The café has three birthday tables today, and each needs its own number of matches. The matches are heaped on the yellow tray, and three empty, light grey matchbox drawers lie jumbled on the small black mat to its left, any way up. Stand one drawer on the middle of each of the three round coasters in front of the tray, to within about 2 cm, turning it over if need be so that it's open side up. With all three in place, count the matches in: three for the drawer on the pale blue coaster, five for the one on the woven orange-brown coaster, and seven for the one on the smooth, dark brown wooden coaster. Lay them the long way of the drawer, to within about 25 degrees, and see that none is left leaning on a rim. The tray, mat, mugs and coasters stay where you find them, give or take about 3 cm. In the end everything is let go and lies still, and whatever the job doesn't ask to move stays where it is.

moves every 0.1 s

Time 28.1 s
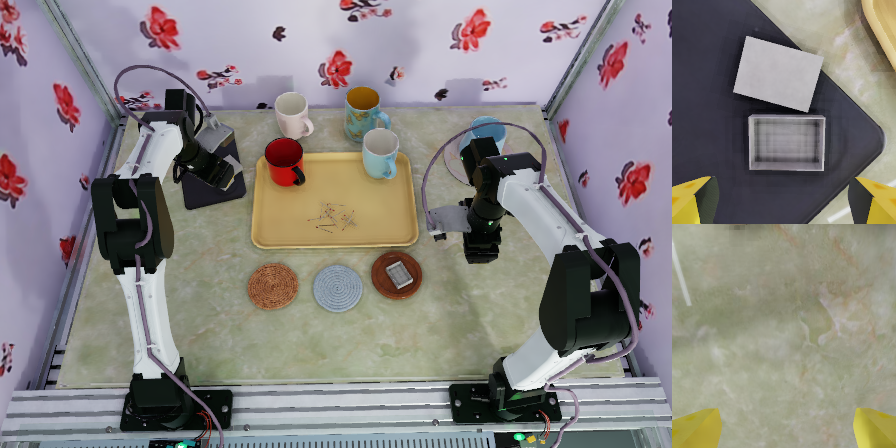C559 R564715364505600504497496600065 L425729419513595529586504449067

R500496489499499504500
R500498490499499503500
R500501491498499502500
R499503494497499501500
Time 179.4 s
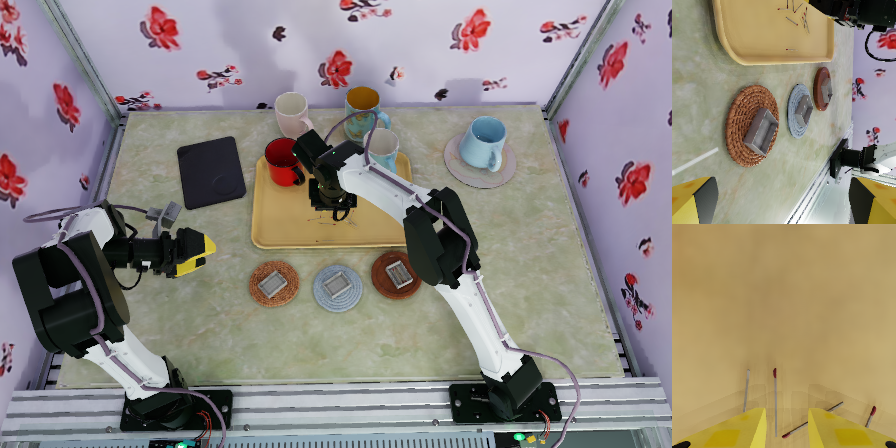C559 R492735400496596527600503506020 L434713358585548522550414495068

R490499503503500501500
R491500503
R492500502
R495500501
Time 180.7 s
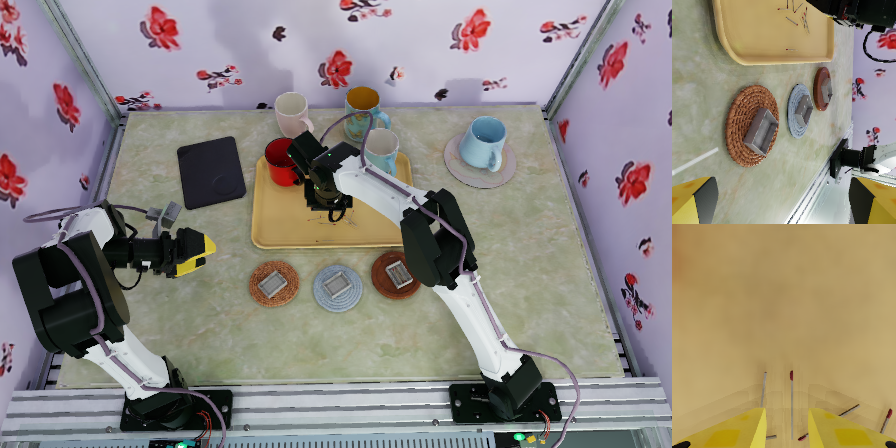C559 R490735401496595530600503506020 L434713358585548522550414495068

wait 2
R501504499
R501506497499500499500
R502510496498500498500
R503514495497500497500
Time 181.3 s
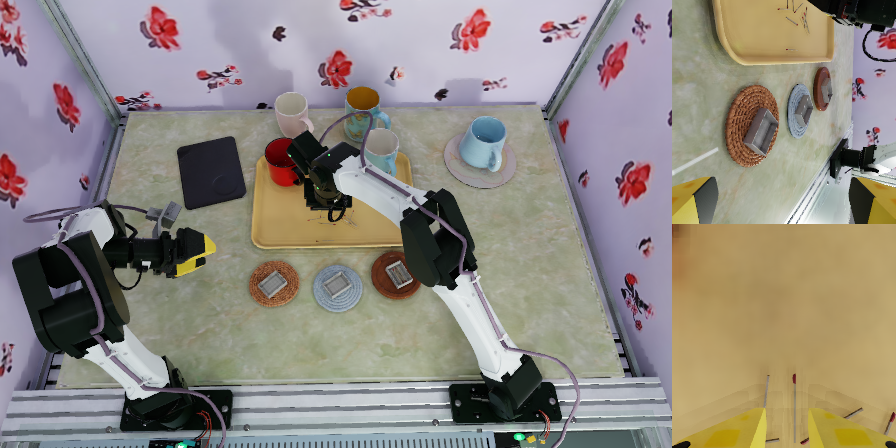C559 R490735401495595530600503506020 L434713358585548522550414495068

R504518494496500497500
R504518494496500497500
R503512495497500497500
R503507496
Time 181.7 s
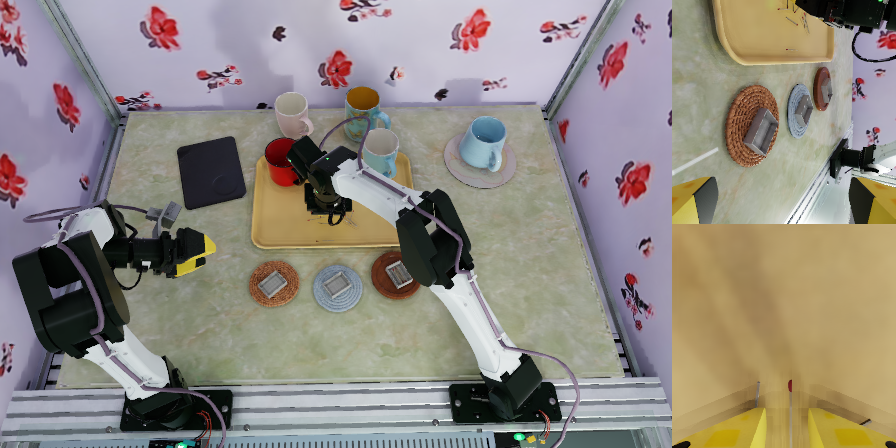C559 R490739400497596528600501506020 L434713358585548522550414495068

R502505496
R502506496
R502506496
R502505495
R503505495498500499480
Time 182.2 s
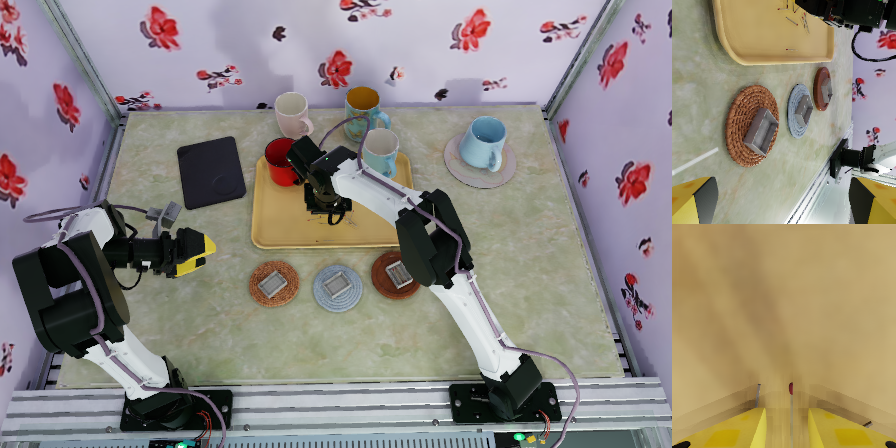C559 R490739401498596528600501506014 L434713358585548522550414495068

R503505495498500499480
R502504495498500499494
R501503495
R501498496499500500500
R500492497500500501500
R499484499501499502500
R498476500503499504500
R505469503503500504500
R512463506504500504500
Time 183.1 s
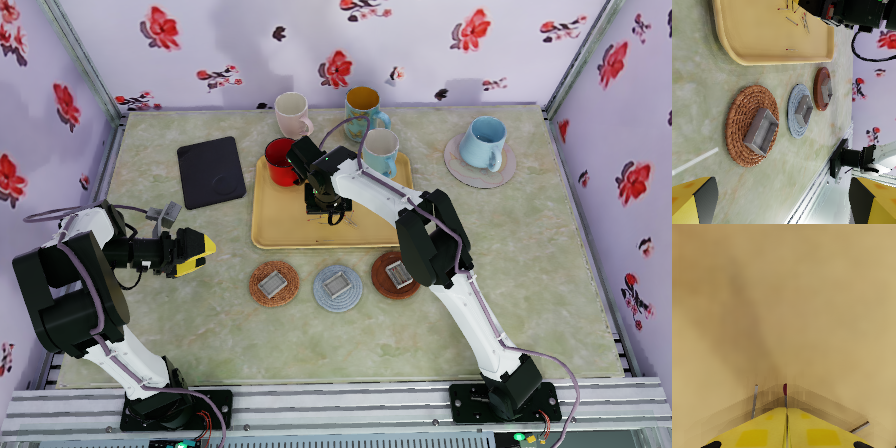C559 R490739401498596528600501505000 L434713358585548522550414495068

R511463505504500503500
R508464505504499504500
R505465506505499504500
R504466506505499504500
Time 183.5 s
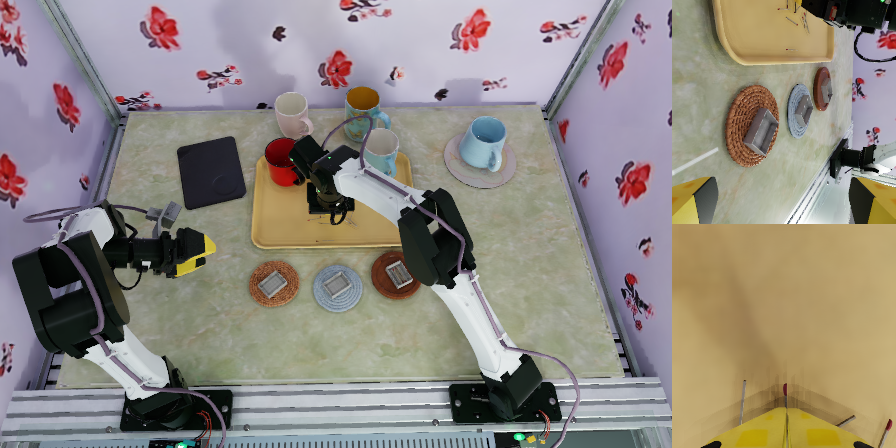C559 R492738400499596528600500504000 L434713358585548522550414495068

R503466505504499504500
R503465505504499504500
R502467505504499504500
R501474504504499504500
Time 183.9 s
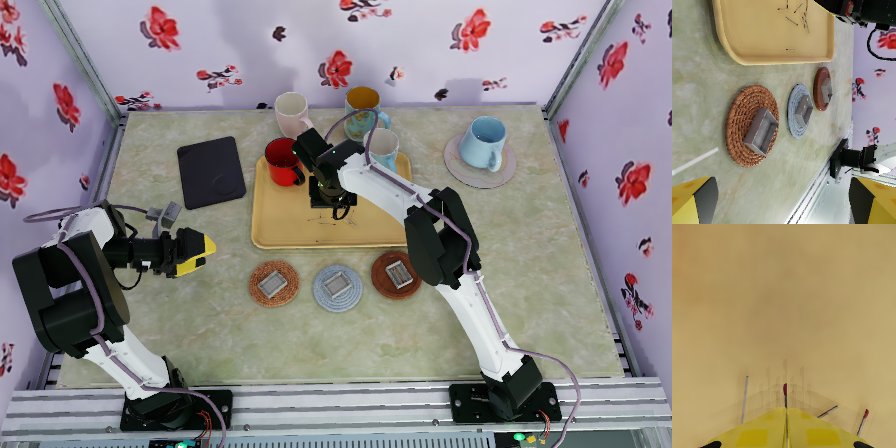C559 R493732402496595531600502504000 L434713358585548522550414495068

R499485501502499502500
R499497499
R498505499
R498506499
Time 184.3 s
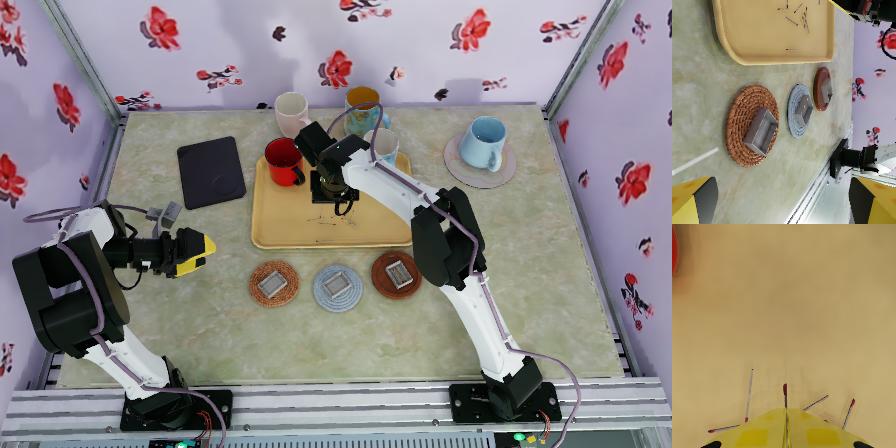C559 R493728402495595532600503505000 L434713358585548522550414495068

R498505500
R498505500
R498505500
R499505500
R499504500
R499504501
R499504501
R506504493501498500500
R512503485502495500500
R521501475504492501500
